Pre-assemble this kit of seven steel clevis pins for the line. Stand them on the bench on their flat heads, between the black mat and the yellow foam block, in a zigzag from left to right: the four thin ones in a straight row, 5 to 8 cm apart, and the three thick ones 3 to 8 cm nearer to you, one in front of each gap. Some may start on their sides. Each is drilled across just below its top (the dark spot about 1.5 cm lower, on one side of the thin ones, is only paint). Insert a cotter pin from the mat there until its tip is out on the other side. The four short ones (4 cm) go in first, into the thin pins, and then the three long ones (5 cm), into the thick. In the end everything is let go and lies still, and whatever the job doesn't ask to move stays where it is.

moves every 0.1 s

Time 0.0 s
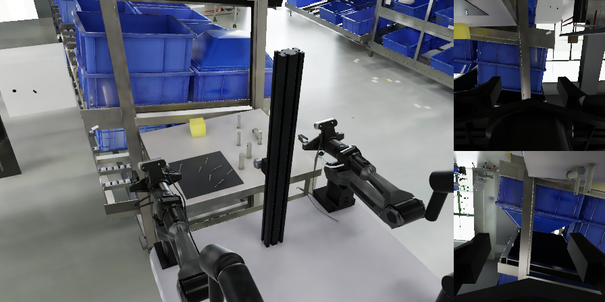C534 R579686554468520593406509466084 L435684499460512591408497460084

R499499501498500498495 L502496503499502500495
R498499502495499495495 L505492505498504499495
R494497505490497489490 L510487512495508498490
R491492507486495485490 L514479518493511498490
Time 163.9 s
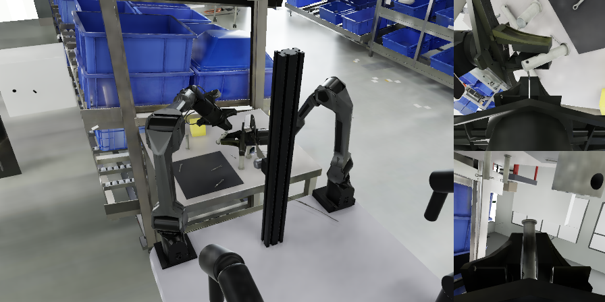C534 R494687547402516515487517402013 L503680555556575535418546533002

L502500499
L502500499
L502500499
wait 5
L502500501
L503500501
L502500501
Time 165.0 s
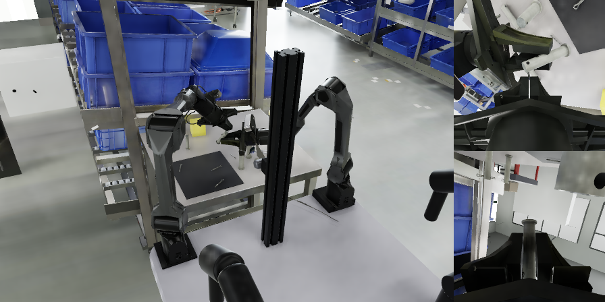C534 R494687547403516516487517402013 L503680556556575534418546533002

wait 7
L500498501
L500497502
L500497501
L499498501
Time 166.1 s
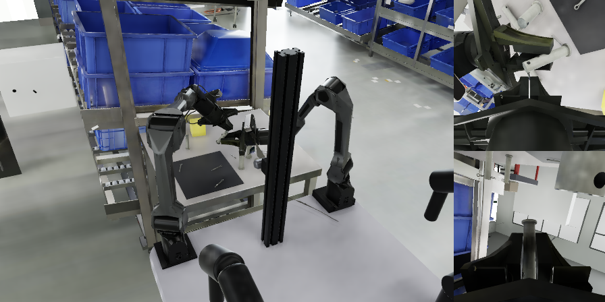C534 R494687547403515516487517402013 L503680556556576533418546534002

L499498501
L499498501
L499498501
L499498501
L499498501
L499498501
L499498501
L499498501
L499499501
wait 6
L499499502
L498498502
L498498502
L498499502
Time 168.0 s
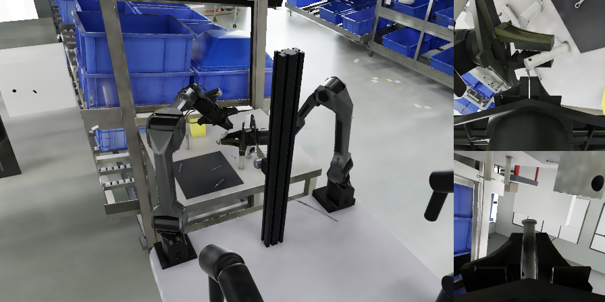C534 R494687547403516516487517402013 L503679556557575534418547534002

L498501501
L498502501
L498502501
L498502501
L498502500
hold
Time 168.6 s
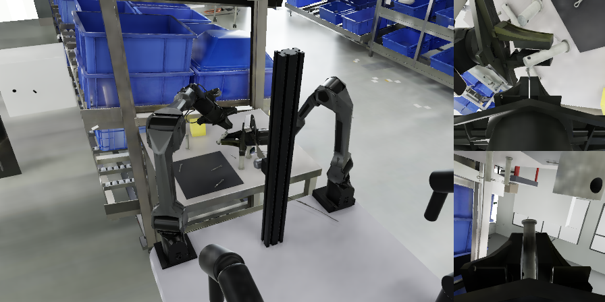C534 R494687547403516516487517402013 L503679556556575534418546533002

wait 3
L501503499
L502504499
L501504499
L501504499
L501503500
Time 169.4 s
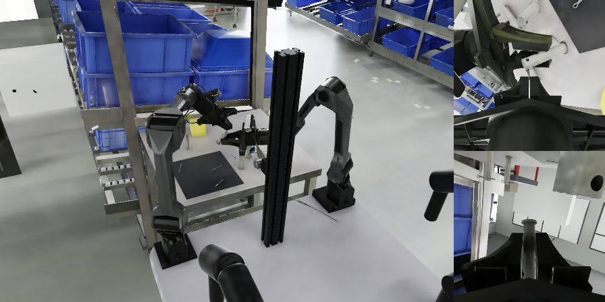C534 R494687547403516516487517402013 L503680556556575534418546534001

L501502500
L501502500
L501502500
L501502500
L501502500
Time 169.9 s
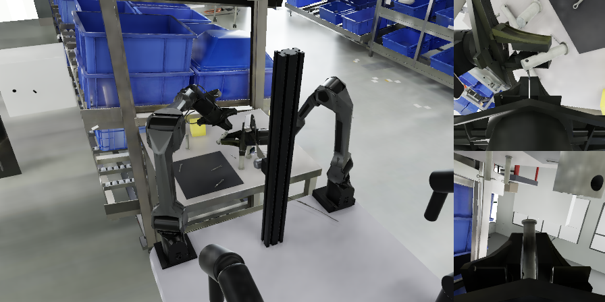C534 R494687547403516516487517402013 L503680556556575534418546533001

hold
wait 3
L502499500
L502498500
L501498500
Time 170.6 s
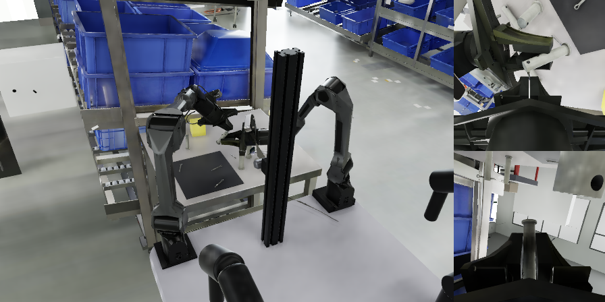C534 R494687547403516516487517402013 L503680556557575533418547534001

hold
hold
hold
hold
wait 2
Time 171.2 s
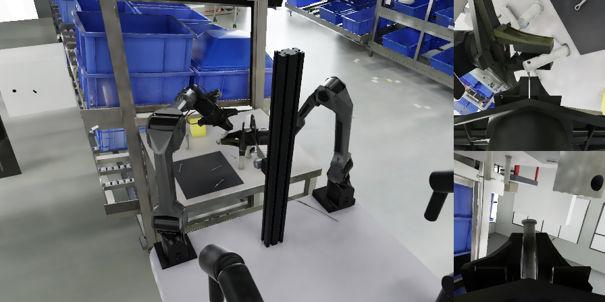C534 R494687547403516516487517402013 L503680556557575533418547533001

L499498501
L499498501
L499498501
L499498501
hold
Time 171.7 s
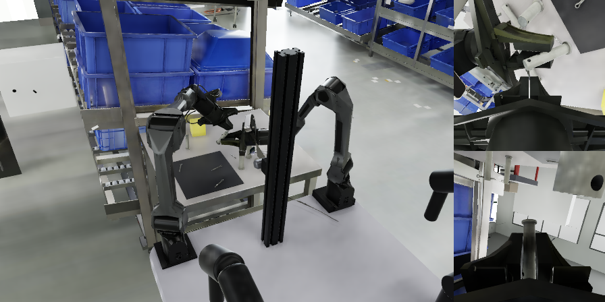C534 R494687547403516516487517402013 L503680556557575534418547533001

hold
hold
hold
R501500503500502500490
R502500505
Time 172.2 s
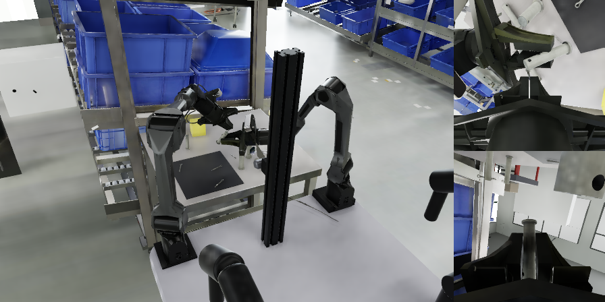C534 R494687547403516516486517402013 L503680556557575534418547533001

R502501504
R502501503
R502501503
R502501503
R502501503
R502501503
R502501503
R502501503
R501501503
R501501502
R501501502
R501501502
R501501502
R501501502
R501501502
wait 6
L502502500
L503503501
L502503501
L502502500
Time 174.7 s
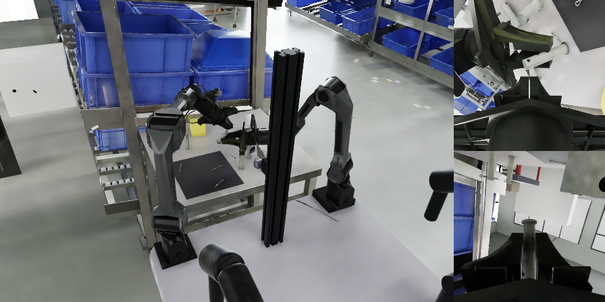C534 R495687548403516517486518403012 L503680557556575535418547533001

L502502500
L502502500
L502502500
L502502500
L502501499
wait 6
L501499500
L502499502
L502499501
L501499501
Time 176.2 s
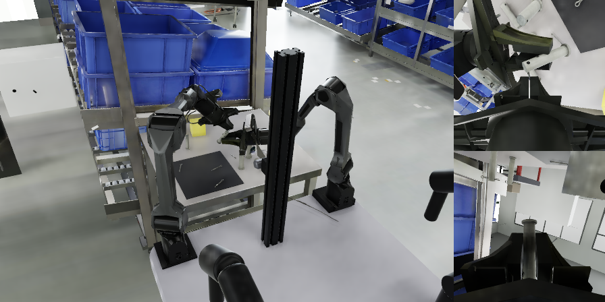C534 R495687548403516518485517403012 L504680557556575534418546533001

L501498502
L501498502
L501498502
hold
R500500498
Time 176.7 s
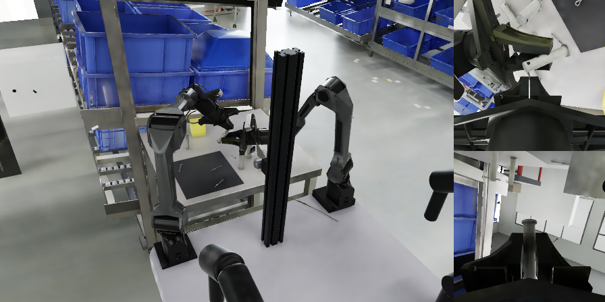C534 R495687548403516518485517403013 L504680557556576534418546534001

R499500498
hold
R500500498
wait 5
L498499501
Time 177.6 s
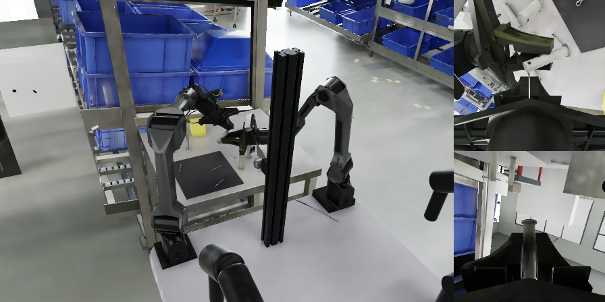C534 R495687548403516518485517403013 L504680557556576533418546533001

L497499501
L498500501
L498500501
L498499501
L498499501
L498500502
L498499502
L498499502
L498500501
L498500501
L498501501
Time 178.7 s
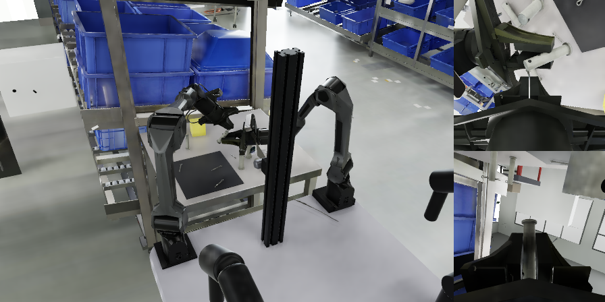C534 R495687548403516518485517403013 L504680557557575533418547533001

L498501501
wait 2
R500500502
R501500504500502500490
R501500504
R501500503
R501500503
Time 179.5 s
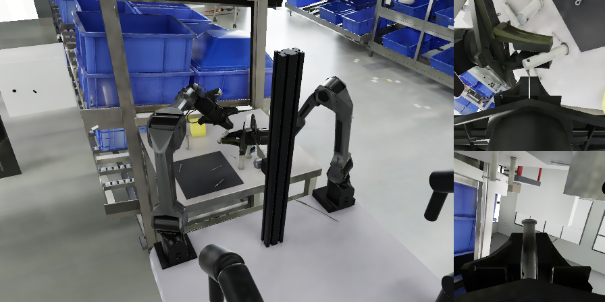C534 R495687548403516518485518403013 L504680557557575534418547533001

R501500503
R501500503
R501500503
R501500503
R501500502
hold
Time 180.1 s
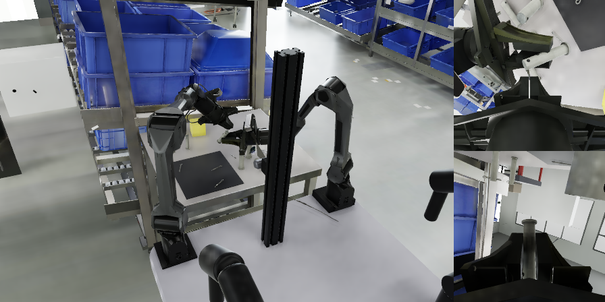C534 R495687549403516519484518403013 L504680557557575534418547533001

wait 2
R498500495500498500490
R495500488500496500490
R496500489500497500490
R496500490500497500490
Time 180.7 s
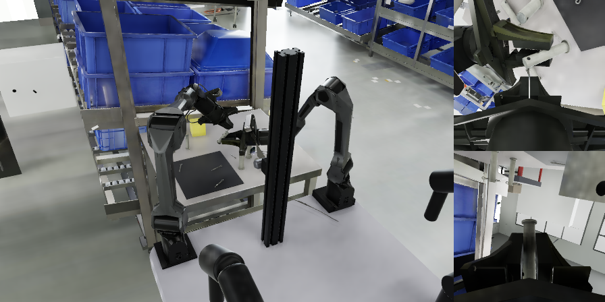C534 R495688548403516518484517403013 L504680557557575534418547533001

R497499492
R497498494
R497498494
R497498494
R497498494
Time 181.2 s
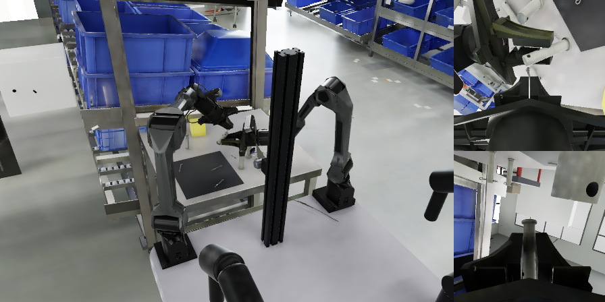C534 R495688547403516518485517403013 L504680557557575534418547533001

R497498495
R498498497
R498498499
R499498500
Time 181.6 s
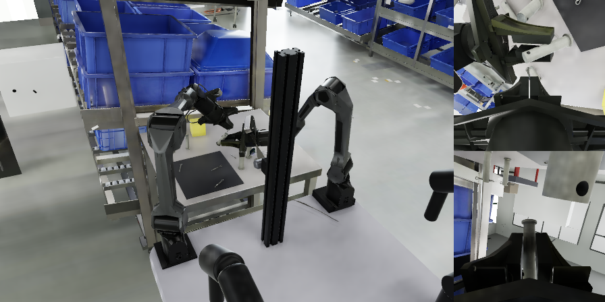C534 R494688546403517516487517402013 L504680557557575534418547533001

R499498500
R499498501
R499498501
R499498501
hold
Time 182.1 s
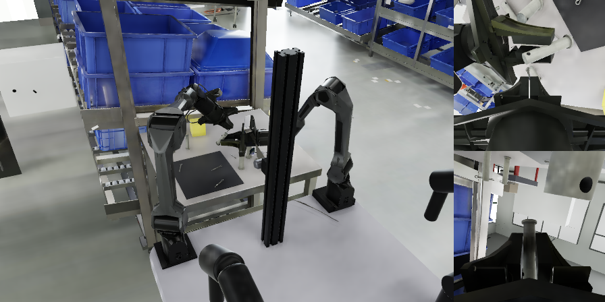C534 R494688546403516516487517402013 L504680557557575534418547533001

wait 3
R500500500501498500490 L500500500501500500500
R500500500502497499490 L500500500502499499500
R500500501503495499490 L499499500504497499500
R501502501504493498490 L499496502506495498500
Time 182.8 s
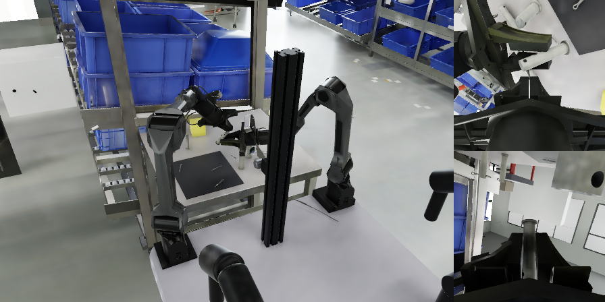C534 R494687546402516512491520402013 L503682556556575535418546533001

R502503503503495498490 L499494503507493497500
R502504504502496497490 L500494503507493496500
R502504504 L501494503506494497500
R502504505 L501494503505496498500
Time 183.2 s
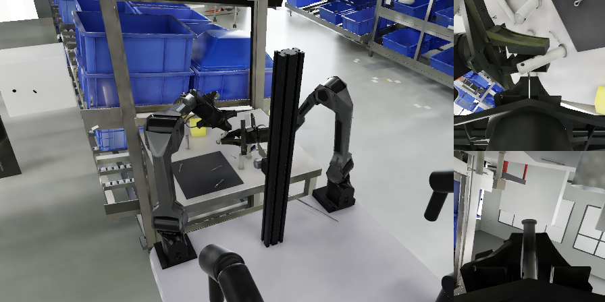C534 R494686546402517507497523403013 L502681556555572542417546530001

R502505504 L501495503504497498500
R501505504 L502496503503498499500
R501505504 L502496503503499499500
R501505504 L502496503
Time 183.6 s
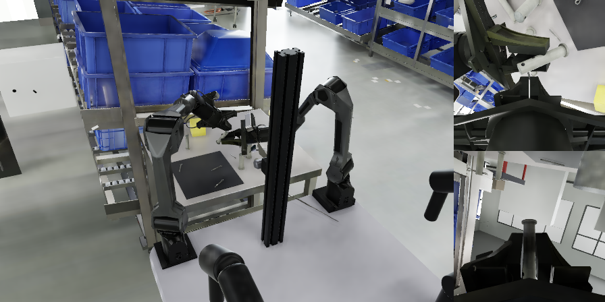C534 R494686546402517507497523403013 L502681556555571544417546529001

R501504504 L502496502
R501504503 L502497502
R501503502 L501498501
R500502501
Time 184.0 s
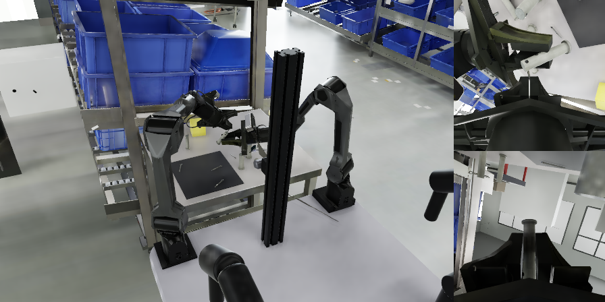C534 R494687547402518507497523403013 L503680557555570545417546530001

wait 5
L500499500
L501498500
hold
hold
hold
hold
